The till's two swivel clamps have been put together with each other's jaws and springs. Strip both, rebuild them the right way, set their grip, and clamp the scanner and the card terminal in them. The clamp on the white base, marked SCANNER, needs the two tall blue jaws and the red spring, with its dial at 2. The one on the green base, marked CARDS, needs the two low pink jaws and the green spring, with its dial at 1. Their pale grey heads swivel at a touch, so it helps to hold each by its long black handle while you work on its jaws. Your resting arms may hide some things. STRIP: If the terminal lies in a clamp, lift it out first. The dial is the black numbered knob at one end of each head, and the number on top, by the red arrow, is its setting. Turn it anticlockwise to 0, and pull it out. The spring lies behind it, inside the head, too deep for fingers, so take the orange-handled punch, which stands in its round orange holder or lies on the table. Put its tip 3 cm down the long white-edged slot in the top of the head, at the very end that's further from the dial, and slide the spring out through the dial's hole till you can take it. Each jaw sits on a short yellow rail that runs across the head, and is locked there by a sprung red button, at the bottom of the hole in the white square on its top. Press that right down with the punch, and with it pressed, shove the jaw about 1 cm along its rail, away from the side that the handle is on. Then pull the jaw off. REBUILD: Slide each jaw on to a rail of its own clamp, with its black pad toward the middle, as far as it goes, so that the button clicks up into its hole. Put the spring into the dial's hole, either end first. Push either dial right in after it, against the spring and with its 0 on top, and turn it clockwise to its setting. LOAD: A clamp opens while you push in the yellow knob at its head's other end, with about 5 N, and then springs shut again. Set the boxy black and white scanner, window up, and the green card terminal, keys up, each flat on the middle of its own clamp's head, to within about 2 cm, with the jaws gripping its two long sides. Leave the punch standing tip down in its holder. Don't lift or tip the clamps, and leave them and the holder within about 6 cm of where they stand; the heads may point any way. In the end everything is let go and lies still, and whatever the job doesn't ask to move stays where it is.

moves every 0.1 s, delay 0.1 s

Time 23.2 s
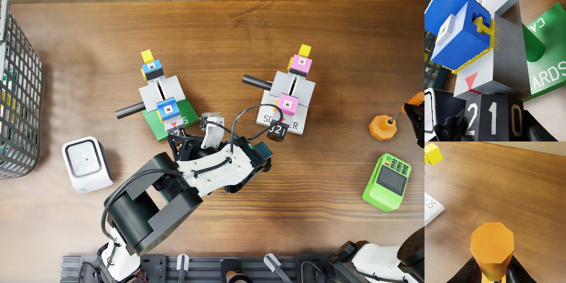C572 R609690330469554578593503536020 L477704318432538562564572526040

R502498502 L500500500500500500485
R502497502 L500500500500500500485
R502498502 L498500500501502495490
R501498502 L497501499503504491490
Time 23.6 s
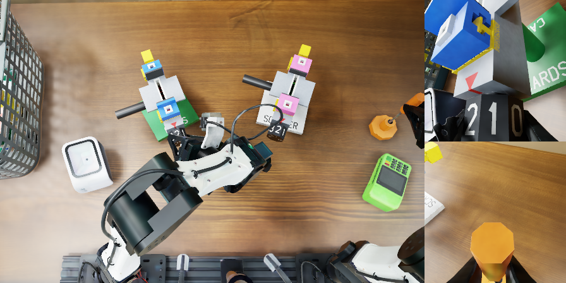C572 R610690330469553579593502536020 L477705319435540564569567529040

R501498501 L494500497502507488490
L490500496501510487490
L488500495500512487490
L487501495498513488490
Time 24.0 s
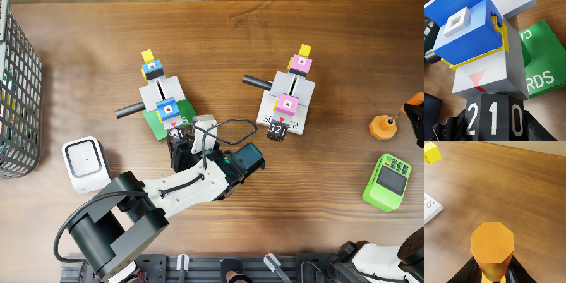C572 R610690330469553579593501536020 L476705318450547572584546529040

L487501496498514489490
L488501496499514489490
L489502497499514488490
L491502498499514487490
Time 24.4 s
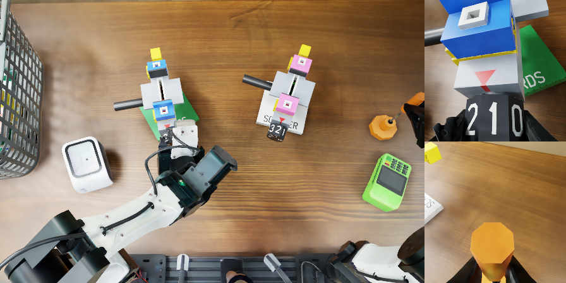C572 R610690330469553579593501536020 L472704317473553580596523518040

L493502498499515485490
L494502499499515483490
L495502499499515482490
L496502499499514481490
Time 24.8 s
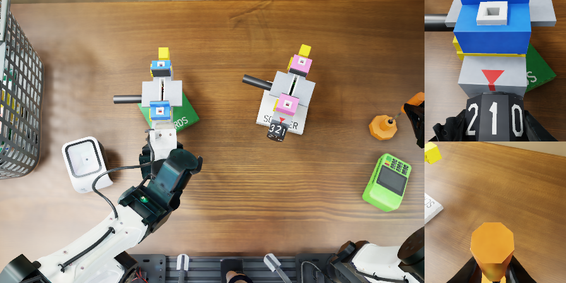C572 R610690330469553579593501536020 L469704317493556583600503507040

L497502500499514480490
L498502500498514479490
L498502500498514478490
L498502500497514477490
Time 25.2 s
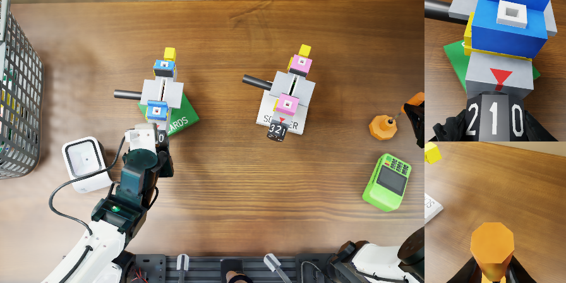C572 R610690330469553579593501536020 L466704317516555582598480495040

L498502500496514476490
L499502500496515476490
L499501500495514476490
L499500500495514476490
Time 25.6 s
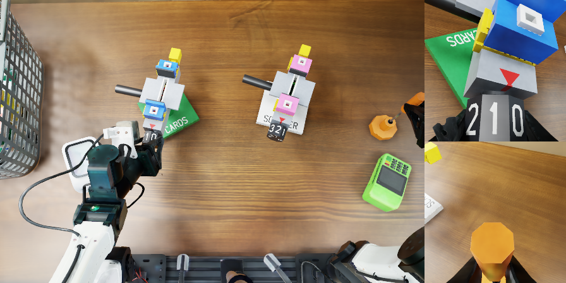C572 R610690330469553579593501536020 L464704317541550577587453484040

L501499500496511482490
L501497501496511483490
L499498502495512482490
L499498503496510485490
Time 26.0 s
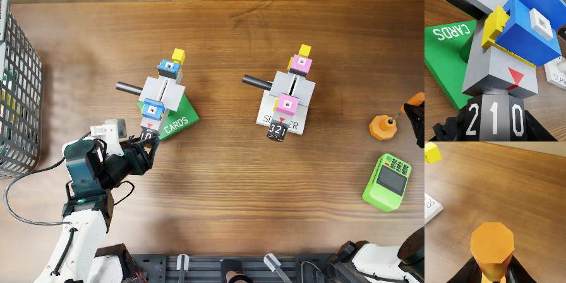C572 R610690330469553579593501536020 L462703317554545571577439480040

L500496502498509487490
L500499501497508488490
L499500502497506491490
L501500502498505495490
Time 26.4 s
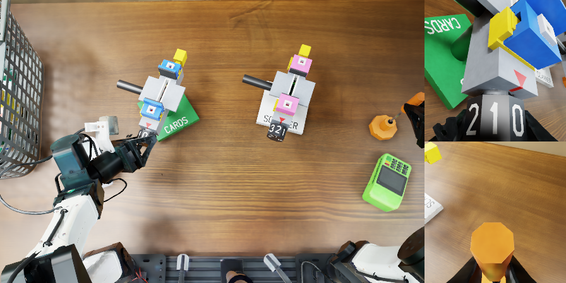C572 R610690330469553579593501536020 L462703317564540566567429478040

L501500502499503498490
L500500502
L500500503
L500500503
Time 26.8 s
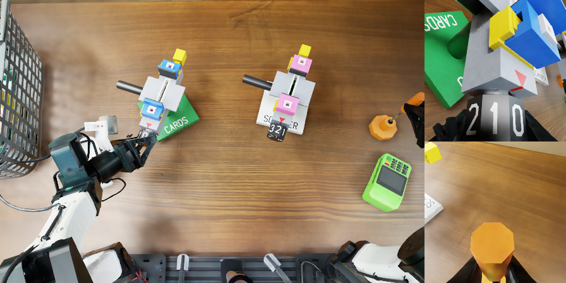C572 R610690330469553579593501536020 L462703317565540565566428478040

L499500503
L499500502
L499500502
hold
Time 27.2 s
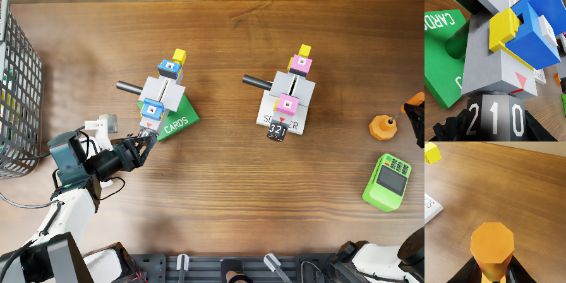C572 R610690330469553579593501536020 L462703317566539564565428477040

hold
hold
R500503500
R500505500
R500508500
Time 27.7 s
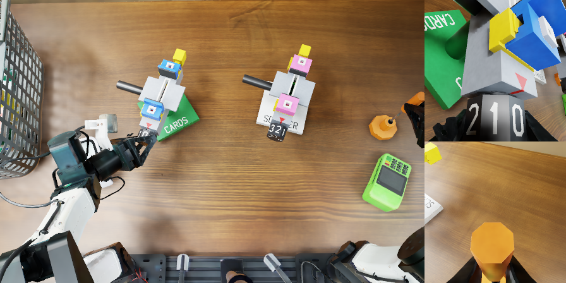C572 R610690331470553579593500536020 L462703317566539564565428477040

R499511499
R498515498
R497518497
R496518495497500502490
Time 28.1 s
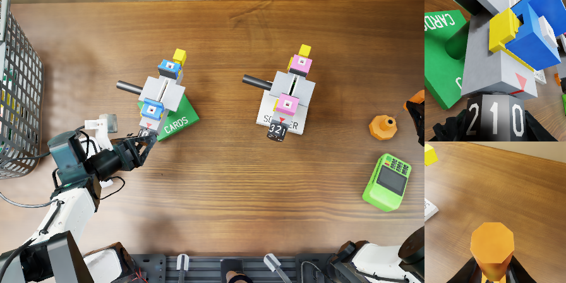C572 R611690332471552580593498536020 L462703317566539564565428477040

R494517494497500503490
R494515494497500503490
R495515494497500503490
R495514495497500503490
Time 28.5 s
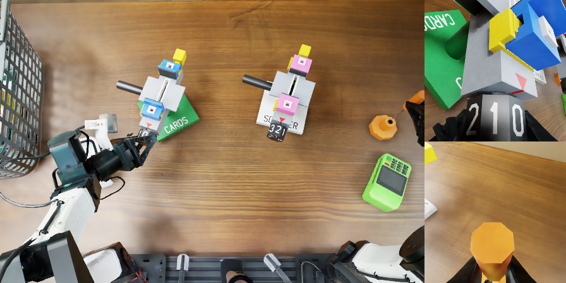C572 R611690332470552580593498536020 L462703317566539564565428477040

R495514495497500503490
R496511496498500502490
R497510496497501502490
R498510496497501501490
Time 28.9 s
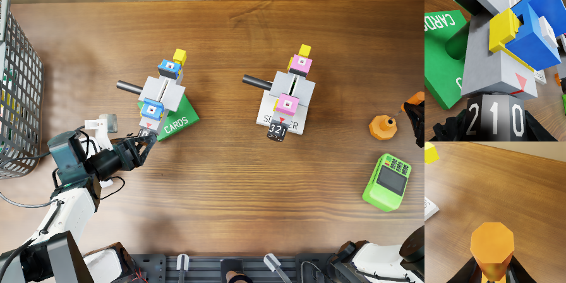C572 R610691331469551580593498537020 L462703318566539564565428477040

R498510496496501501490
R498510496496501501490
R499509497496502501490
R499509497497502501490
R499509497496502501490
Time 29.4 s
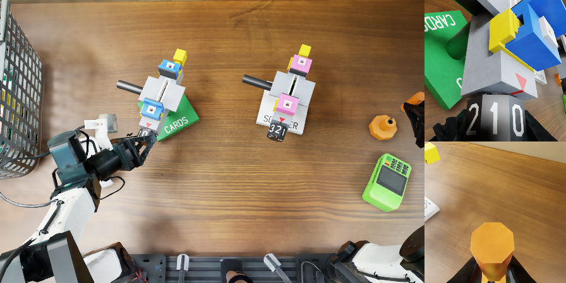C572 R610691331469550581593498537020 L462703318566539564565428477040

R499510496496502501490
R499509497496502501490
R499509497496502501490
R499510497496502501490
R499510497496502501490
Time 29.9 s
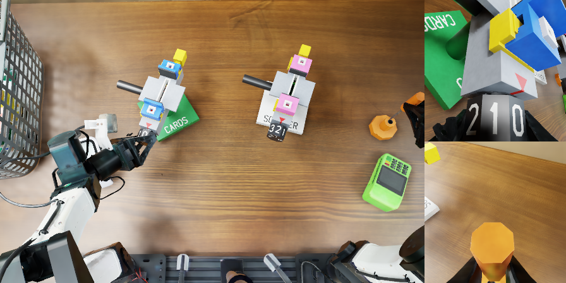C572 R610691331469550581593498537020 L462703318566539564565428477040

R499509497496502501490
R499509497496502502490
R500508498496501501490
R499504498496501501490
R500499498496502501490
R500495498496502501490
R501490499497502501490
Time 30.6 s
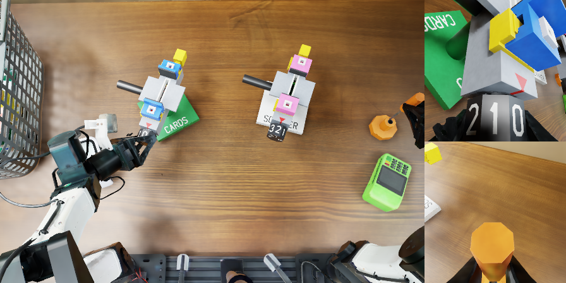C572 R609691330468551580593500537020 L462703318566539564565428477040

R503486500
R504482502
R505485503500502497490
R506488504501502496490
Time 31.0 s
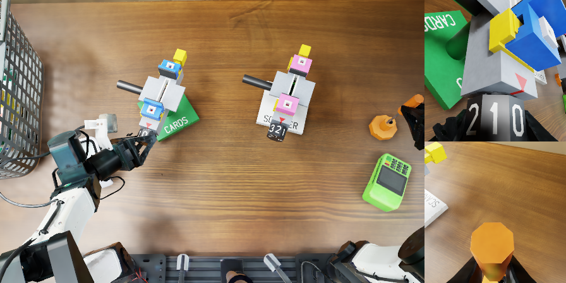C572 R608691329467553578593504537020 L462703318566539564565428477040

R507488505502502496490
R506488504502502496490
R506489504501502496490
R506489504501502496490
R506489504501502496490
R506489504501501496490
R505488504502501496490
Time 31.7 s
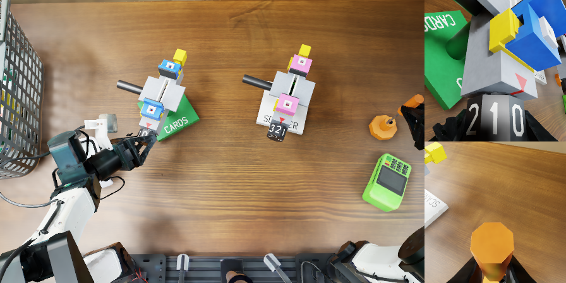C572 R608691329467553578593504536020 L462703318566539564565428477040

R505488504502501496490
R504489503503500497490
R502490504503499498490
R500490503504498499490
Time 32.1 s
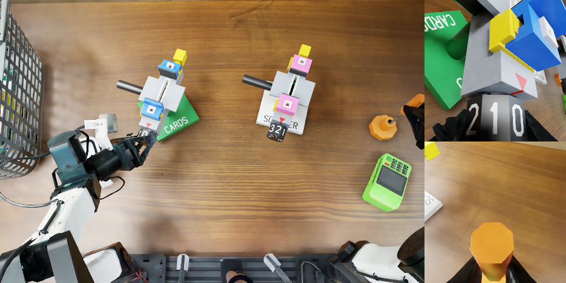C572 R610691330471555578594502534020 L462703318566539564565428477040

R499492502503498500490
R497494501503498500490
R497495501503498500490
R497496501
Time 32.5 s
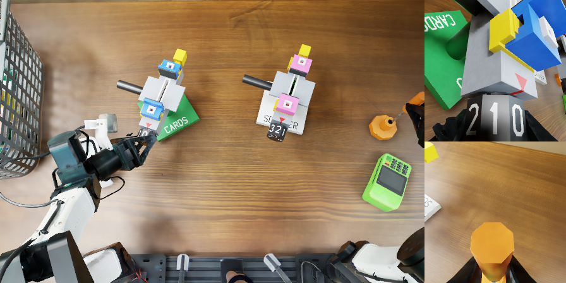C572 R610689330471554579594501535020 L462703318566539564565428477040

R498499500
hold
hold
R499503498
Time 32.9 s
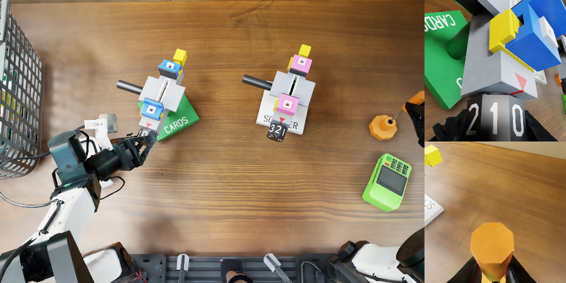C572 R610688330469553579593500536020 L462703318566539564565428477040

R498506496
R497507494
R497509494
R497510494497501502490
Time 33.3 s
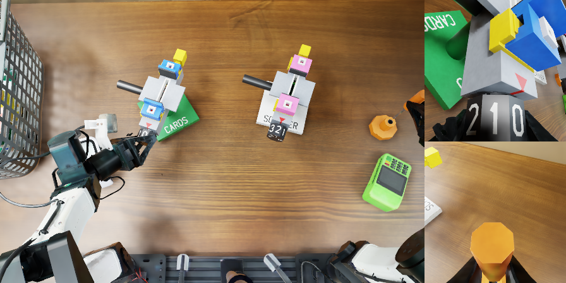C572 R610688330470552580593498536020 L462703318566539564565428477040

R497510494497501502490
R498510494497501502490
R498510494497501502490
R498509496498501502490
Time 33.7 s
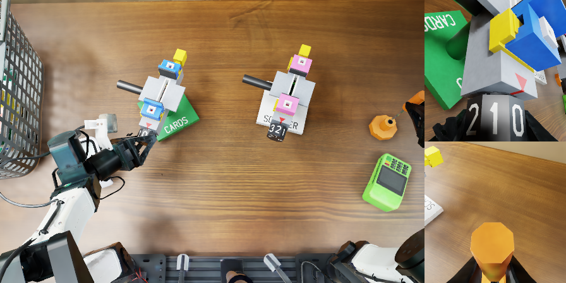C572 R609689330469552580593499536020 L462703318566539564565428477040

R499506497
R500503499
hold
hold
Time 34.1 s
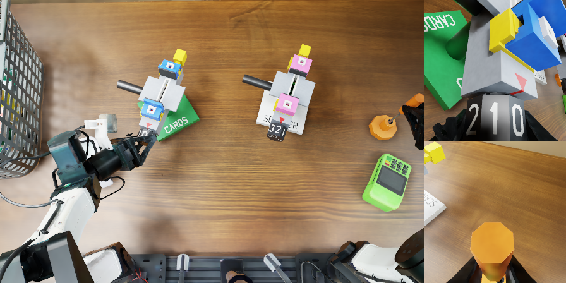C572 R608690329469553579593501536020 L462703318566539564565428477040

R501503500
R501506500
R500509500
R500510499
R500511499
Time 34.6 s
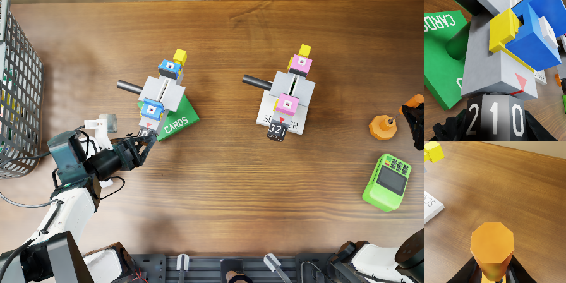C572 R608691329469552580593499536020 L462703318566539564565428477040

R501512500
R501510500
R500510499497501502490
R500510499497501502490
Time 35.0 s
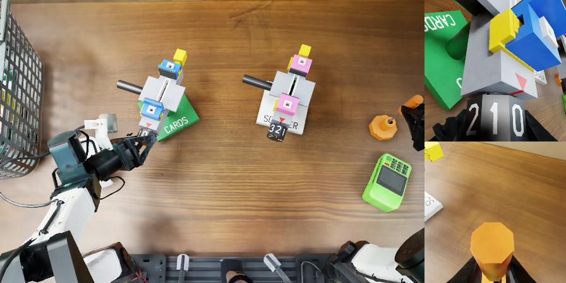C572 R609691329470552580593498536020 L462703318566539564565428477040

R500510499497500502490
R500510499497501502490
R500510499497501502490
R500510499497500502490
R500509499497500502490
R499508499498500502490
R499502499
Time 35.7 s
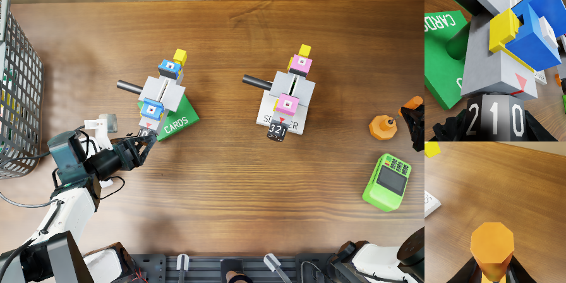C572 R609694329470553579593499536020 L462703318566539564565428477040

R498499499
R498499499
R498499500
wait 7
R499502499
R499506500
R499509500
R499510500
